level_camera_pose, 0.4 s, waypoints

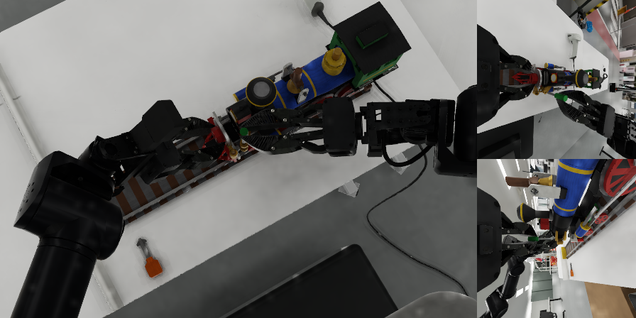R 17 901 234, -97 26 0, 0 0 -100, 13. L -46 994 248, 61 71 34, 50 -2 -87, 30. Camera 1101, 0 98 21, 100 0 0
R504725309403526500500500400013 L489749312561571534550498413030

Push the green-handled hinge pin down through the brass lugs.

R504725309403526500500500400000 L488748313561571534550498414000
